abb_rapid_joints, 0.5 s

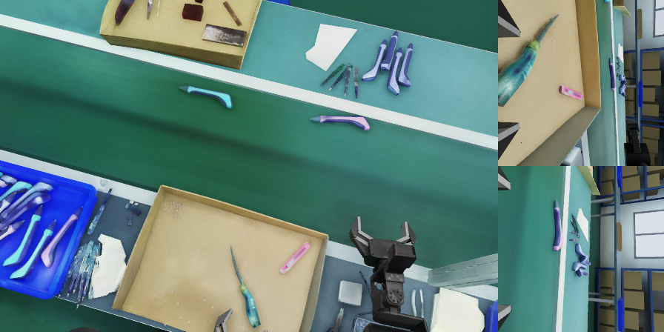R joints 18 -9 1 -107 -9 10 5, 462 -223 119, 95 16 -26, 16 -99 -2, 107. L joints 43 18 -39 -97 -10 -21 32, 146 22 41, 91 -24 -35, -25 -97 0, 88. Camera 155 24 1108, 33 9 -94, 27 -96 0
T_ROB_R: MoveAbsJ [17.7,-9.5,1.4,-107.0,-8.9,9.8,5.1], vmax, fine, tool0;
T_ROB_R: g_MoveTo 106.6;
T_ROB_L: MoveAbsJ [43.4,17.8,-38.6,-97.2,-10.1,-21.2,32.1], vmax, fine, tool0;
T_ROB_L: g_MoveTo 87.5;

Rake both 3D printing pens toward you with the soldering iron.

T_ROB_L: MoveAbsJ [36.3,15.6,-42.6,-89.3,-7.9,-23.2,37.3], vmax, fine, tool0;
T_ROB_L: g_MoveTo 58.2;
